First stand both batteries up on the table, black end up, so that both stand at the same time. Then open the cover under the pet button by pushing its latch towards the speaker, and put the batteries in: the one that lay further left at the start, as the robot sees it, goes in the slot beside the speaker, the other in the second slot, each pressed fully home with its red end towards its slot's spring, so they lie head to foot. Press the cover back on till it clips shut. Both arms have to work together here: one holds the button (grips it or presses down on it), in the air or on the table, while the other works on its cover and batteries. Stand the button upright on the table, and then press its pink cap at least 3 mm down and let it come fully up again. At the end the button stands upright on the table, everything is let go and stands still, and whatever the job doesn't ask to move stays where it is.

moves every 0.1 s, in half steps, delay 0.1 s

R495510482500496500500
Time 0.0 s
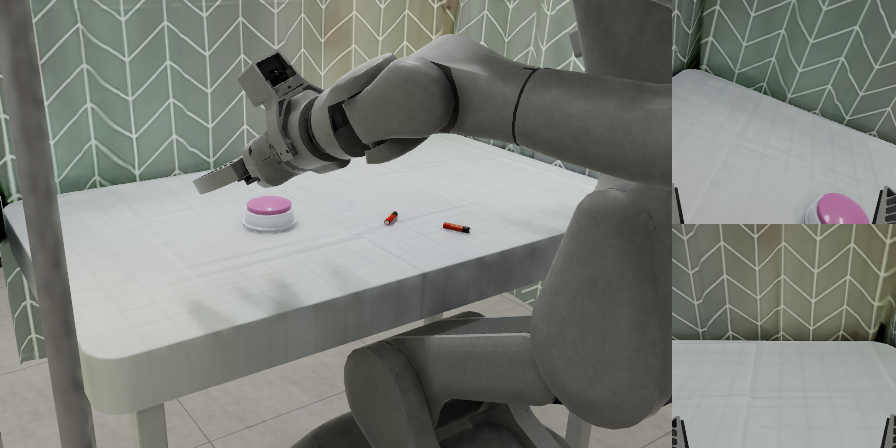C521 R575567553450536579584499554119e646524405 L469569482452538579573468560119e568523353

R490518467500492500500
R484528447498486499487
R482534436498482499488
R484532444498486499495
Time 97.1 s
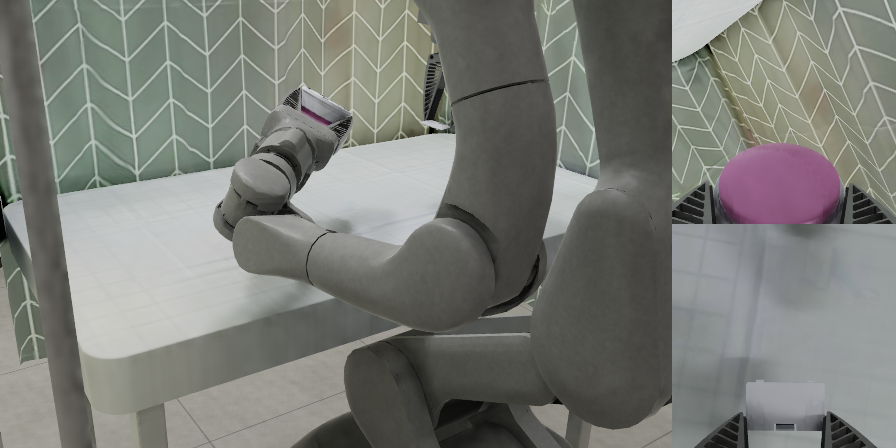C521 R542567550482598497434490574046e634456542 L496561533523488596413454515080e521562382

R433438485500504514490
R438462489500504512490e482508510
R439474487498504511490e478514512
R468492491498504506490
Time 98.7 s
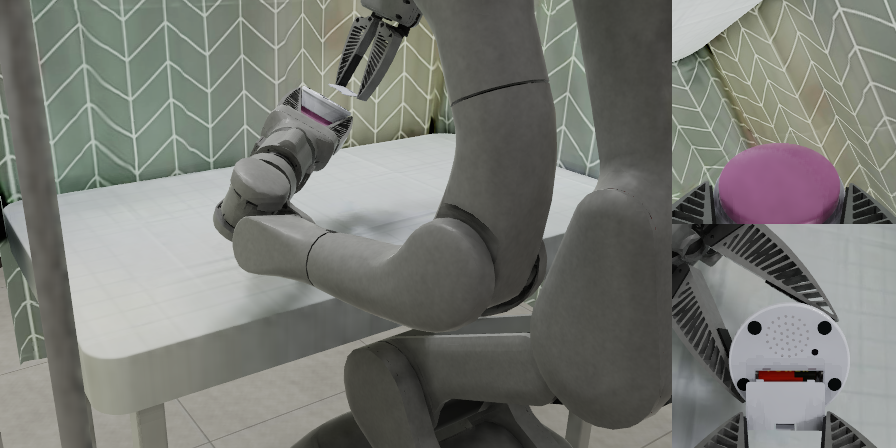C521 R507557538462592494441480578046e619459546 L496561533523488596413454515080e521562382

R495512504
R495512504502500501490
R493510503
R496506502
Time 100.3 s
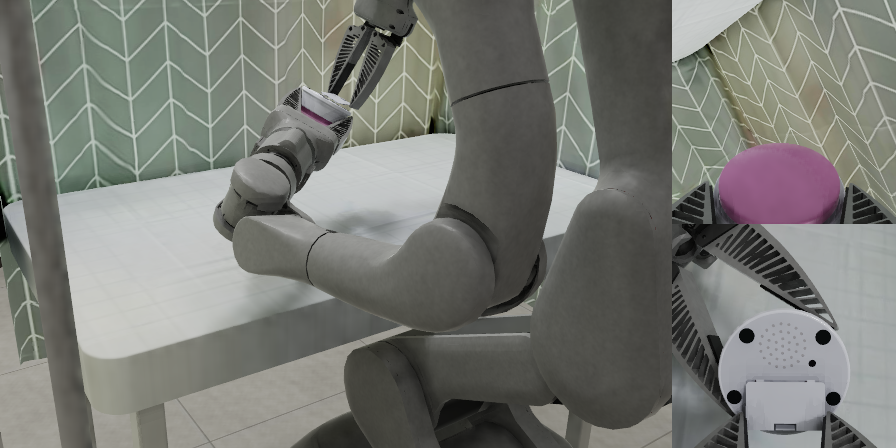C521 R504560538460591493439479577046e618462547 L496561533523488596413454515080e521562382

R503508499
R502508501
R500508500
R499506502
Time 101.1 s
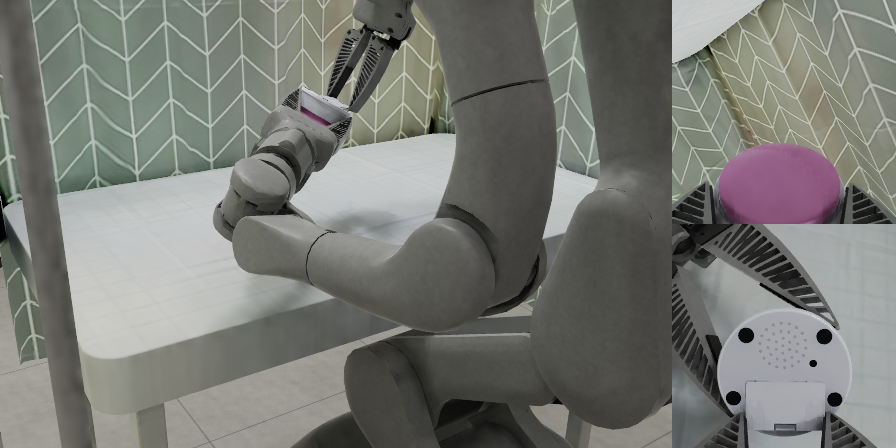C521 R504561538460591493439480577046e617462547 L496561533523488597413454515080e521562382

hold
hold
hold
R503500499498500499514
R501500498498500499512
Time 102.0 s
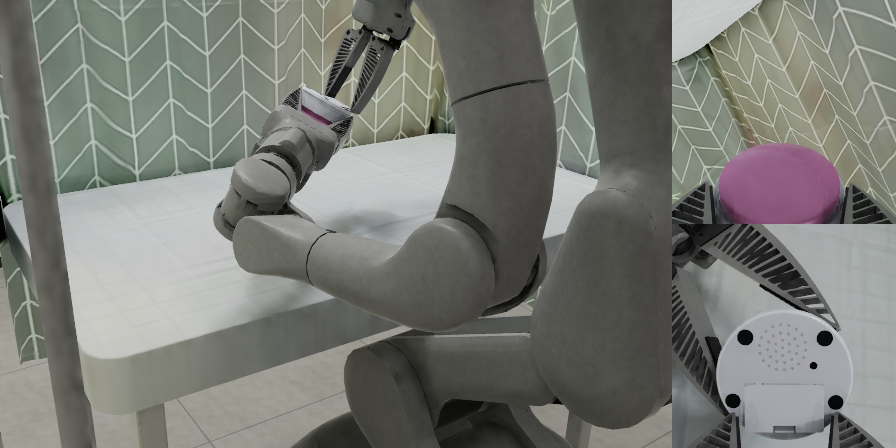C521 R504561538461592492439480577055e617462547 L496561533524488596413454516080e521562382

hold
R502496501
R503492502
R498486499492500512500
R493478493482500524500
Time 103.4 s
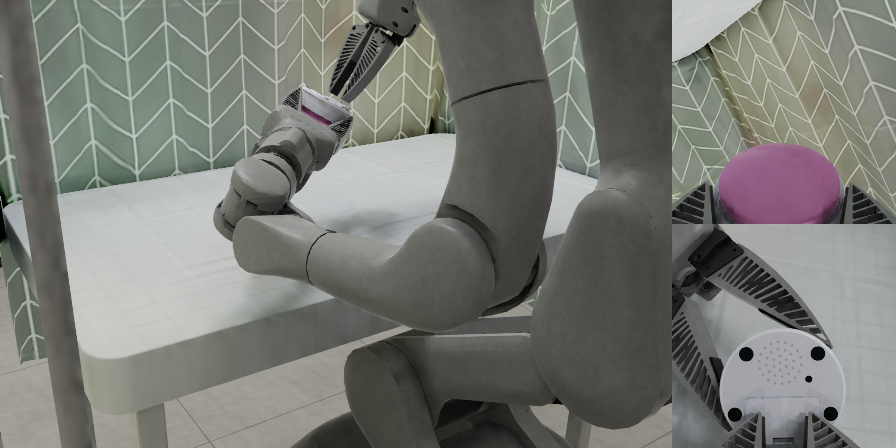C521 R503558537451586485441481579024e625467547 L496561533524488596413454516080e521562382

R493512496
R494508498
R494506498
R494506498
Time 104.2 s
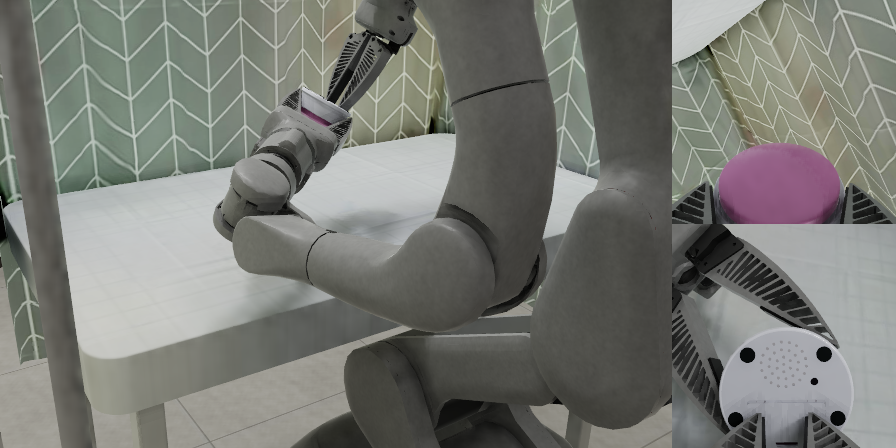C521 R502561536452586484441481579024e624468548 L496561534523488597413454516080e521562382

R516478508
R526470515
R517480514e524506496
R505490508e510510499
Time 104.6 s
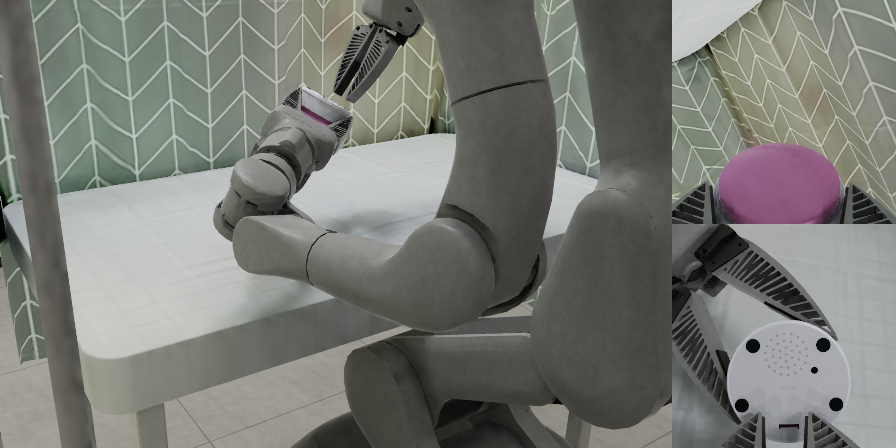C521 R505557538452586485441481579024e627467547 L496561533523488596413454515080e521562382

hold
hold
hold
R499496502
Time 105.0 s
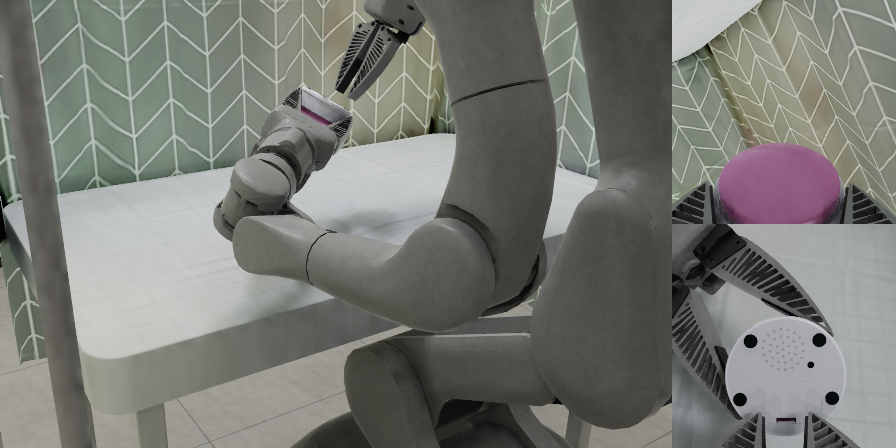C521 R505557538452586485441481579024e628468547 L496561533523488596413454515080e521562382

hold
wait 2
R508486510 L496514502497496515490
R516472520 L495528504492490531490
R516470546502500501485 L491530503492488535490
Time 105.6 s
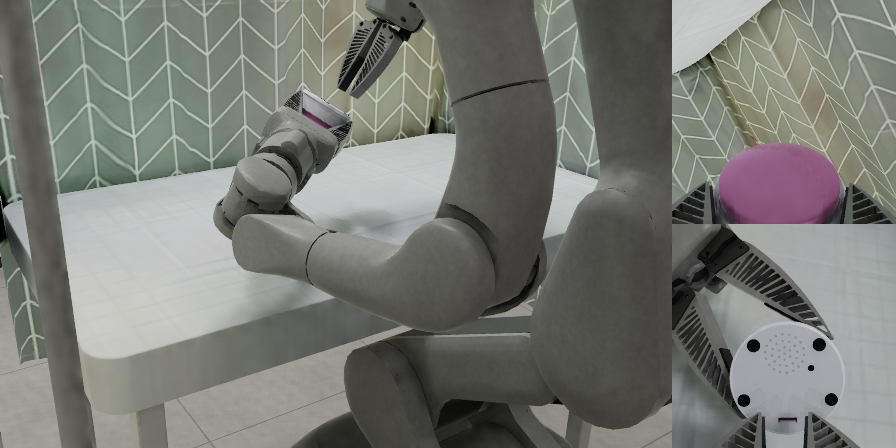C521 R507555539452586484441482579024e629468547 L496563534522492597416448515080e521562382

R513476564502500501485 L492530502492488535490
R512484558499500502484 L492532502490490537490
R509486549499500502493 L492530502490490537490e509494487
R504492527 L492530502489492536490
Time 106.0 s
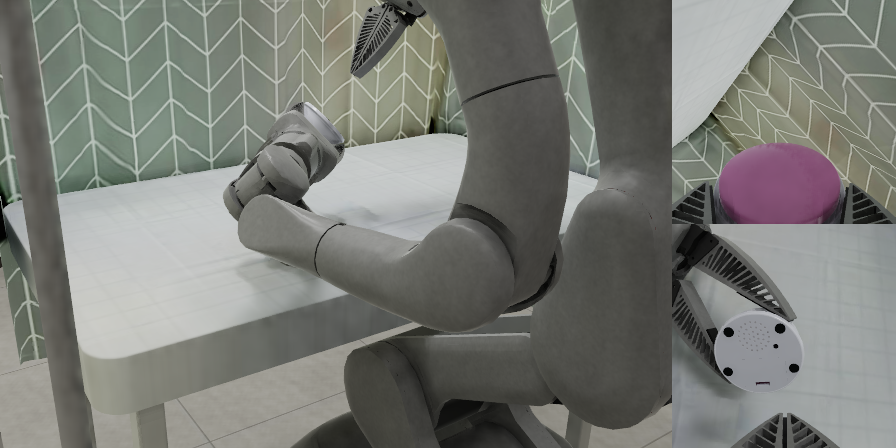C521 R510551551452586484441481578000e632468546 L494571535514505599434426513080e524561380

R500498507 L496532502487494535490
L494518501499500564490
L498504499508508594490
L507496497511516605490
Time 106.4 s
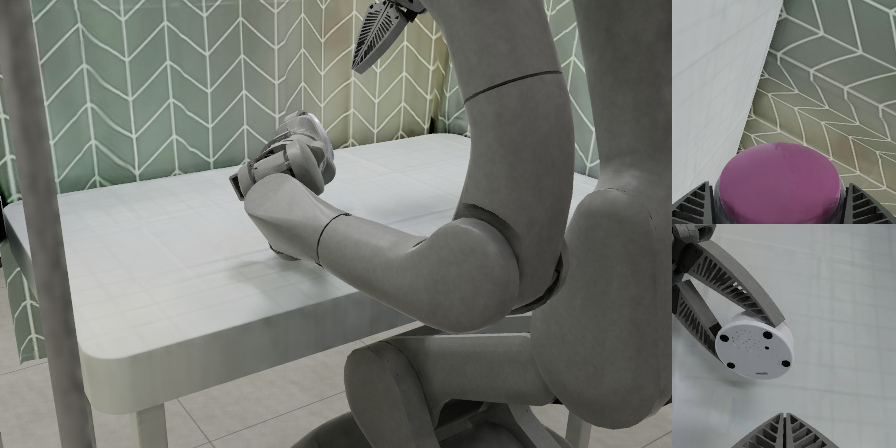C521 R510550552452586485441481579000e632468546 L493576536508513599475404515080e523560377

L506492499511516598490
L504492501508510560490
L507494500508510565490
L501500498509512592490
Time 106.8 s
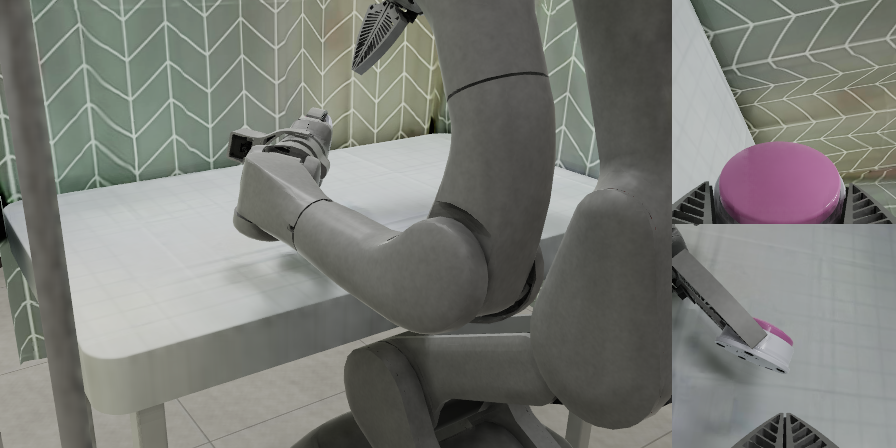C521 R510551552452586484441481578000e632468546 L494576536510513599533406509080e516558374

L499494497512514606490
L501494496512514606490
L499510497500508577490
L496524499491500547490e485492493
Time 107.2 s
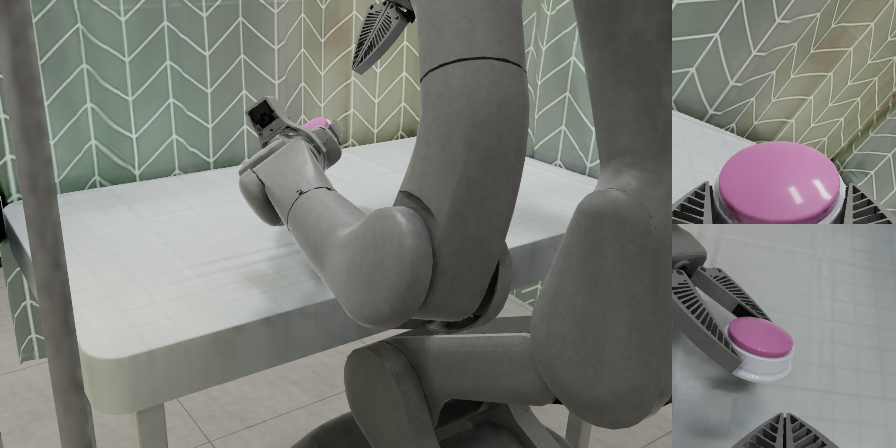C521 R510551552452586484441481578000e632468546 L494577536509513599583444500080e508554369

L494532501488498537490e493498500
L496532502486498536490
L494532501484498535490
L494532501483500537490
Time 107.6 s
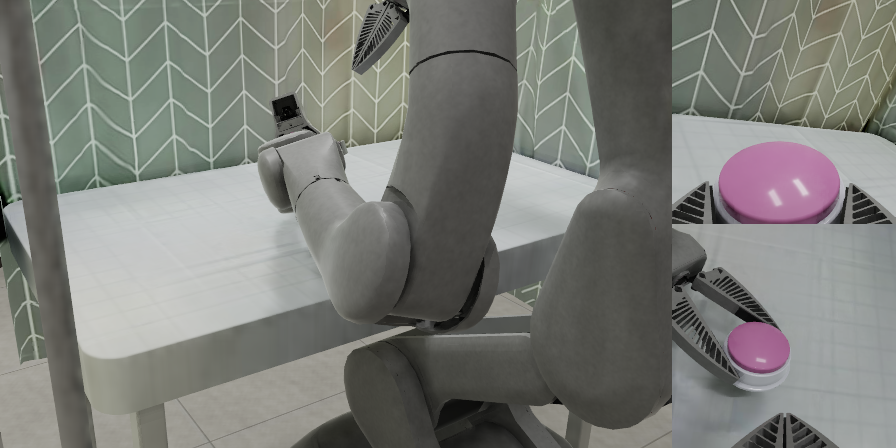C521 R510551552452586484441481578000e632468546 L493584536502526597596474505080e503553369

L496532502483502537490
L496532502483502537490
L494538501489502524490
L494540501495500511490
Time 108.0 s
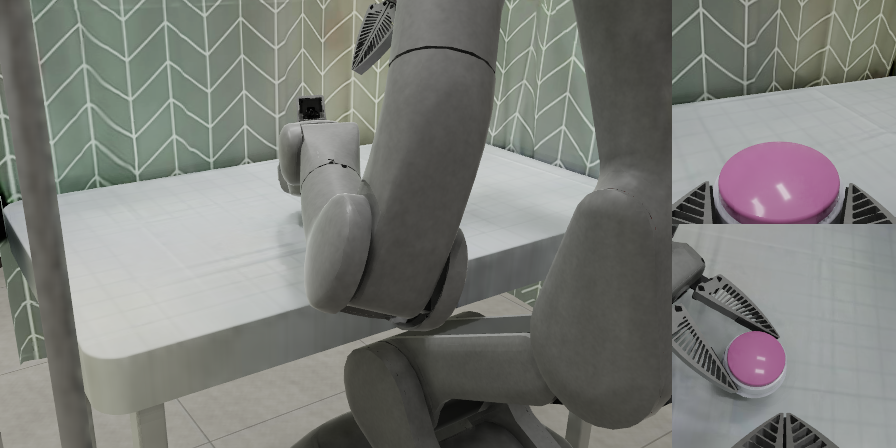C521 R510551552452586484441481578000e632468546 L493592536497536593600497505079e499552371

L493542500497500508490
L494522501
L494516501
L496518502
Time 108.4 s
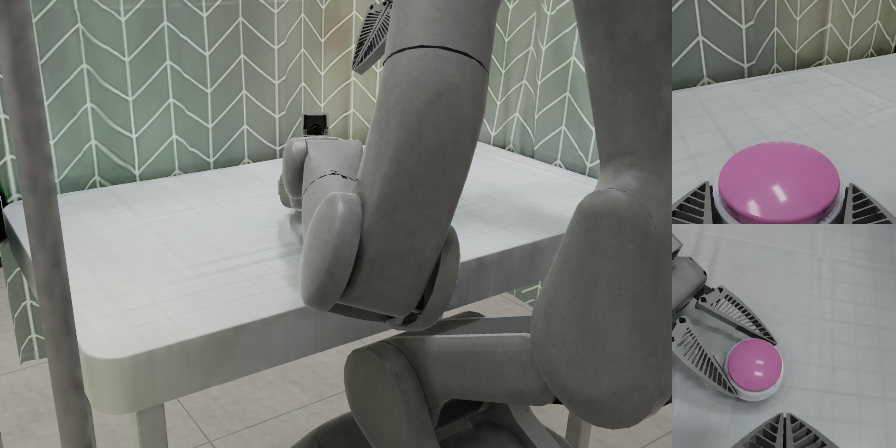C521 R510551552452586484441481578000e632468546 L492598536496537593600500505079e498552372

L497520501
L499516502
L499508502
L499506502
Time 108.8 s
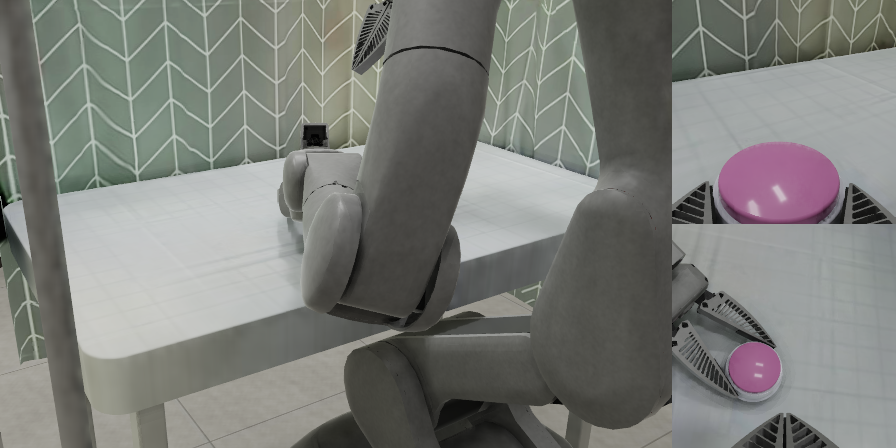C521 R510551552452586484441481578000e632468546 L492601536495537593600500505079e498553373

L499508502
L501510503
L501508503
L499506502
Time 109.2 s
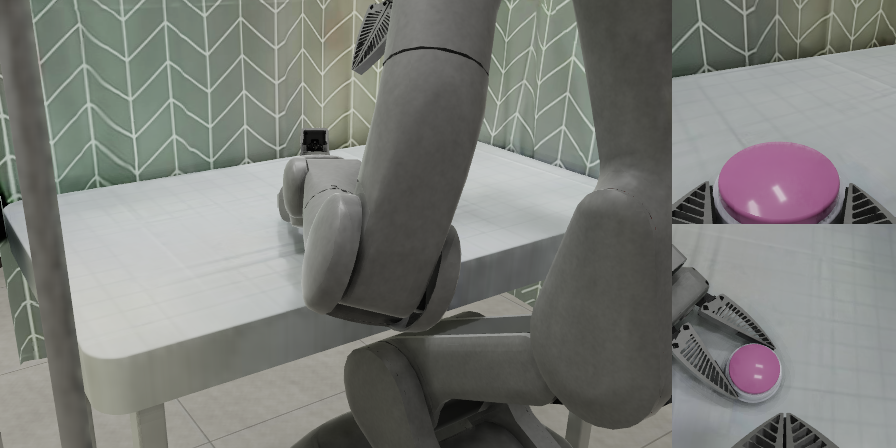C521 R510551552452586484441481578000e632468546 L492603536495537593600500505079e498553373

L499506502
hold
hold
hold
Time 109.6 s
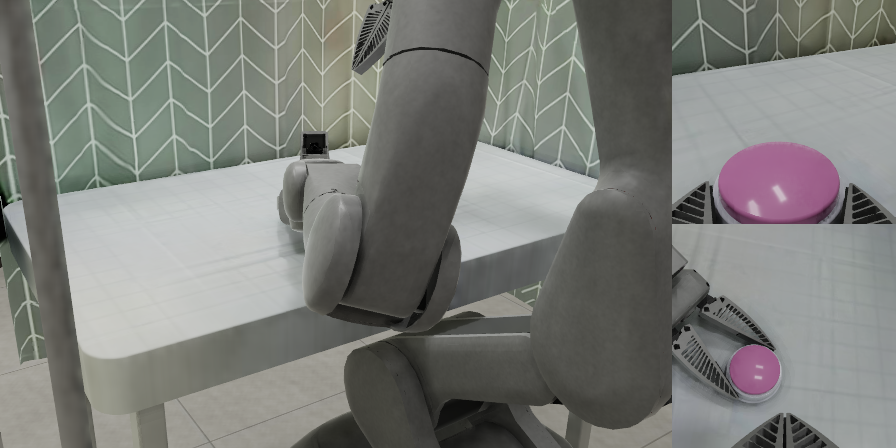C521 R510551552452586484441481578000e632468546 L491604536495537593600500505079e498553373

hold
hold
hold
R491514492 L500500500500500500537
R483530486 L501500498500500500537
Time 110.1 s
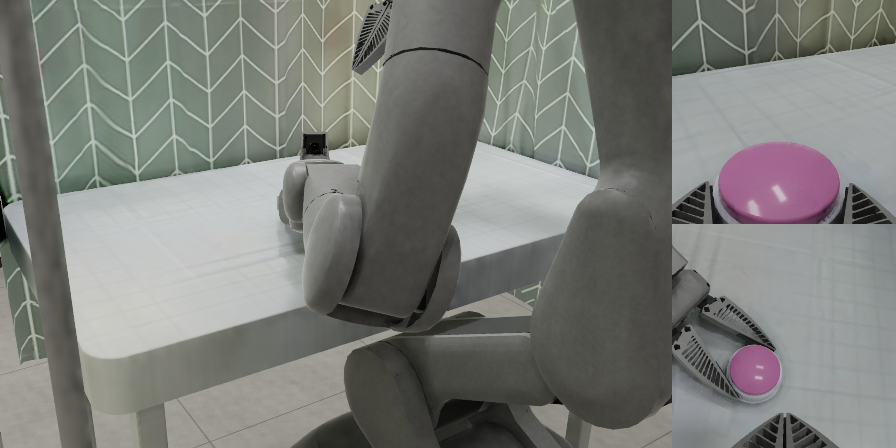C521 R509551552451586485441481579000e631469546 L491604536495537593600500505083e498553373

R474550474 L501500498500500500532
R470560466 L500500500500500500507
R476550470
R475550472 L501500498
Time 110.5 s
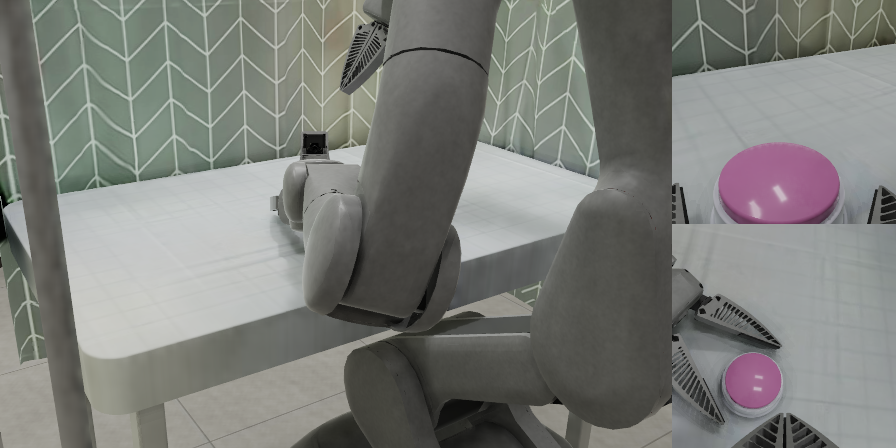C521 R504561547451586485441481578000e626472548 L491604536495537593600500505113e498553373

R469556470 L501498498
R469564468e464542512
R481542478e477534506
R485548476 L501496491
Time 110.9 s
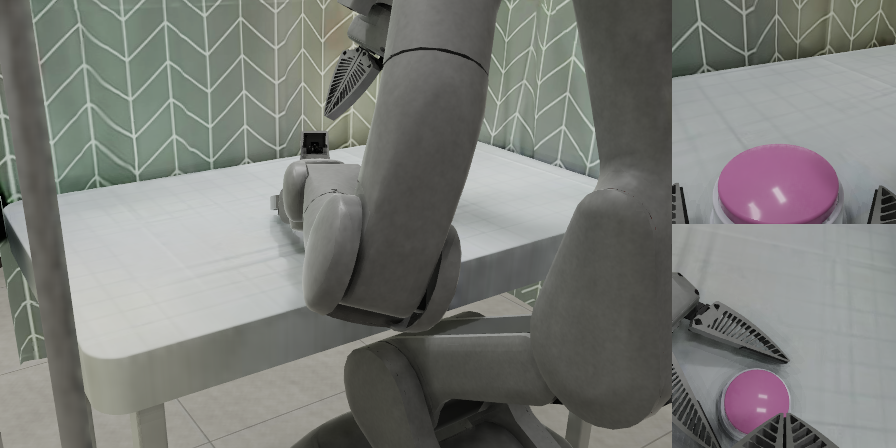C521 R499569543451586484441481578000e621476549 L492604536495537593600500505113e498553373

R471552474 L501490484
R466560464 L500490478
R480540475 L503496485
R482540476 L504490472
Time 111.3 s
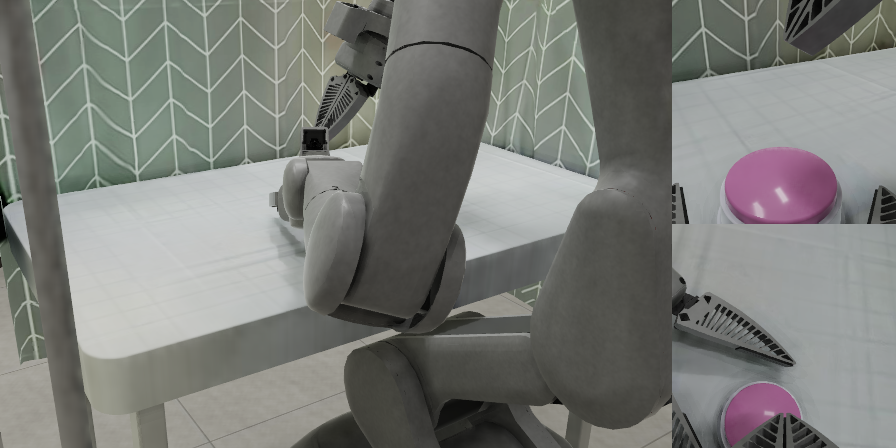C521 R494579538451586484441481578000e615481550 L491601534495536593600501505113e499551370

R474548478 L503482459
R481540478e476536501 L507490467
R493526486e490530501 L509490468
R501526496 L504484464
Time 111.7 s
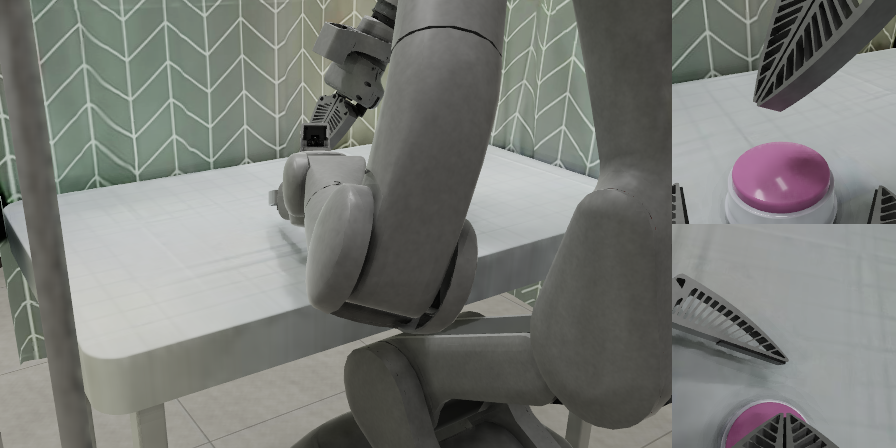C521 R490586534451586484441481578000e610486550 L491598528495537593600501505113e500548364

R500524500 L507484464
R498518499 L508486469
R499510497 L506492480
R499506497 L505494484
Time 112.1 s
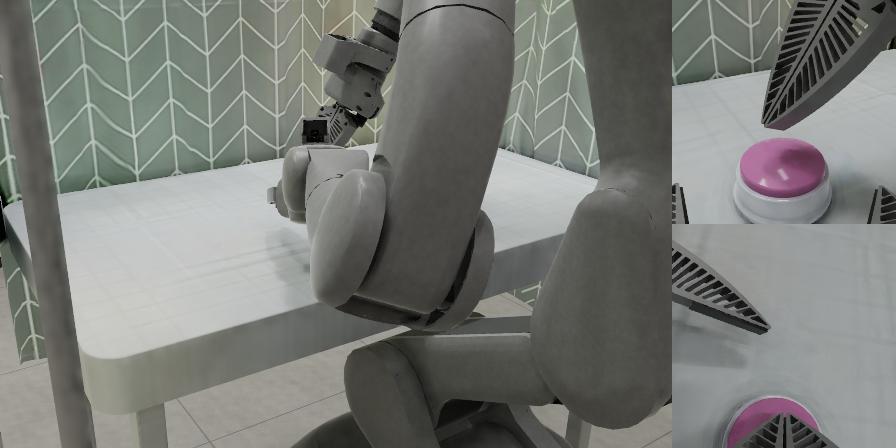C521 R490589534452586484441481579000e610489550 L492596521495537593600501505113e501544358

L504490486
L503490488
L502492489
L502494489
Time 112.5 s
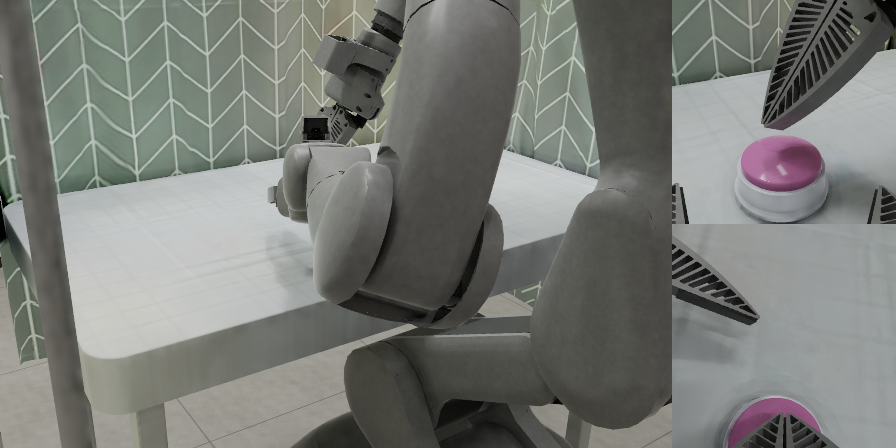C521 R490590534452586484441481579000e610489550 L492594519495537593600501505113e501542356

L504494491
L504492491
L503492492
L503496495
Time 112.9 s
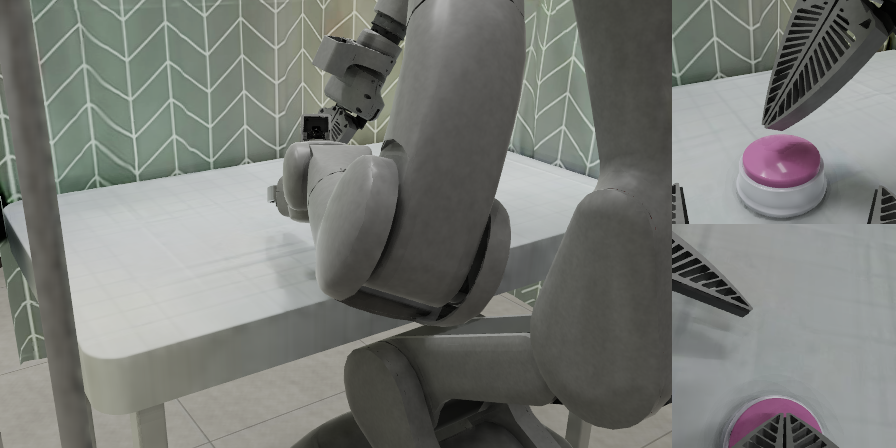C521 R490590534452586484441481579000e610489550 L492593517495537593600501505113e502540355

hold
hold
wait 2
R499508504
R500516507
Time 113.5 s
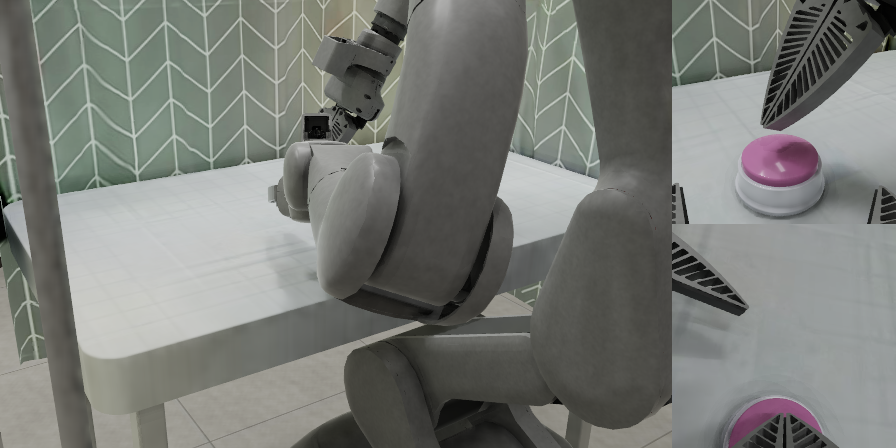C521 R490590534452586484441481578000e610489550 L493593517495537593600500505113e502540354

R502514504
R503512499
R501512498
R501512498
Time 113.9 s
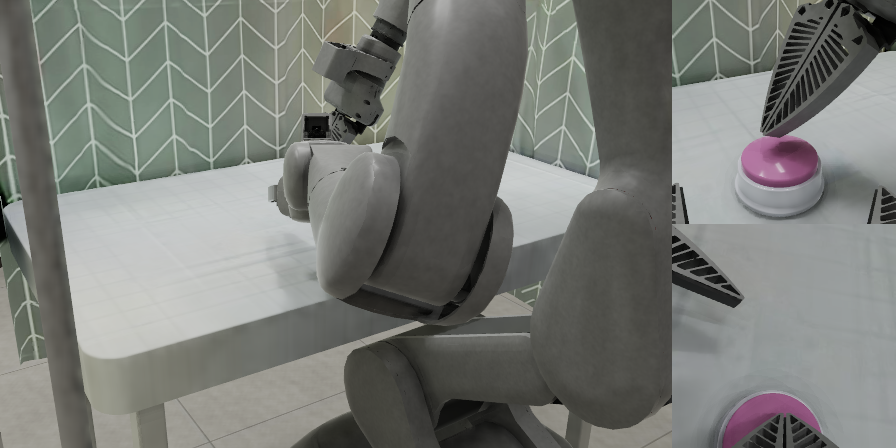C521 R490593535452586484441481578000e610491550 L493593517495537593600500505113e502540354

R500512500
R502512501
R503510499
R501508498
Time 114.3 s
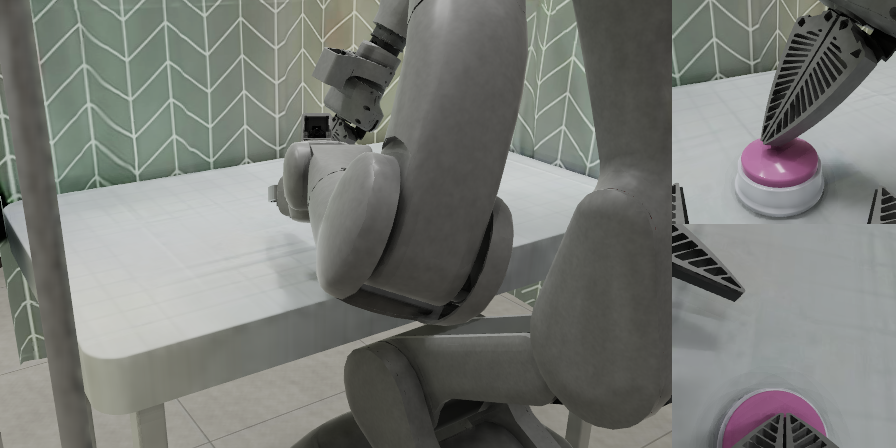C521 R490595535452586484441481578000e609492550 L493593517495537593600500505113e502540354

R500506500
R503504499
R503502499
hold
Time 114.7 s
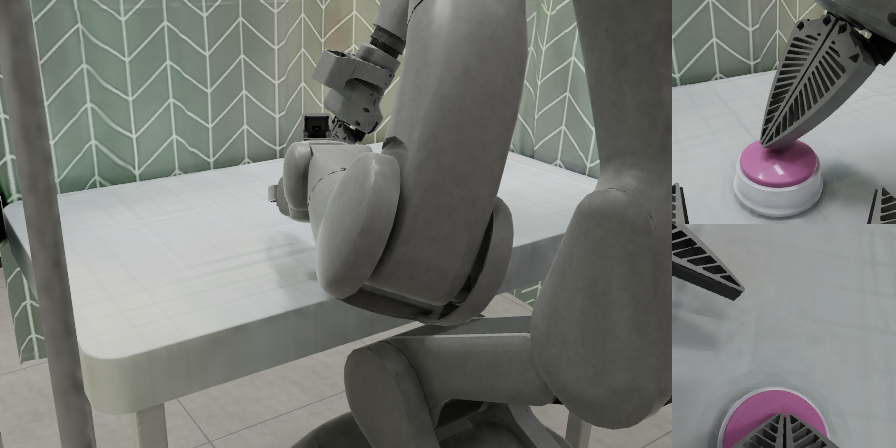C521 R489595535451586484441481578000e609492550 L493593517495537593600500505113e502540354

R503502499
hold
hold
R502504501
R502506501
R502504501
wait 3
R500490500
R500478500
R502458501
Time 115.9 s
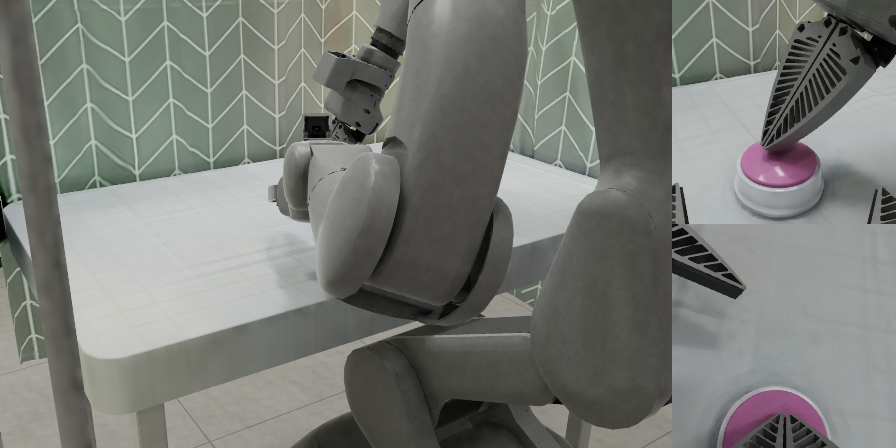C521 R490595535452586484441481578000e610491550 L493593517495537593600500505113e502540354

R503444502
R518424512499500502528
R540412519499500502528
R544418524502502501540
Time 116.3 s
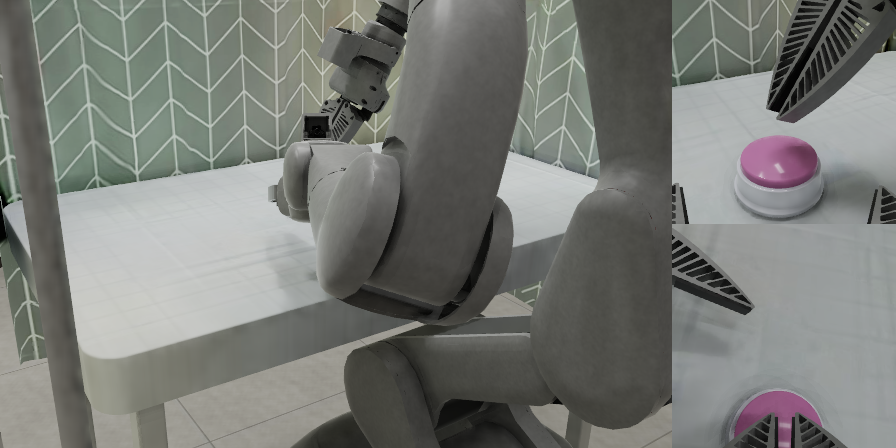C521 R493585535452586483440482578016e613486550 L493593517495537593600500505113e502540354

R541432524502502501525e553482496
R526460515500502500513e531498496
R508484510
R501496503
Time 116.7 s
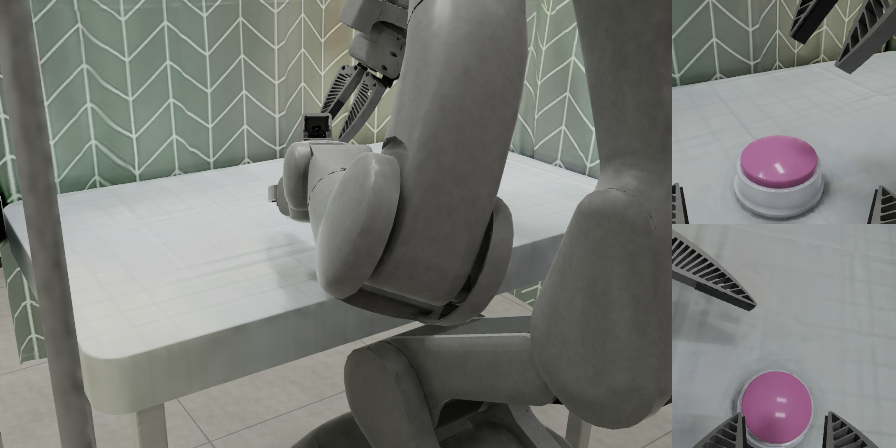C521 R500574538452586484441481578048e622482550 L493593517495537593600500505113e502540354

R497494501
R497494501
R499494502
hold
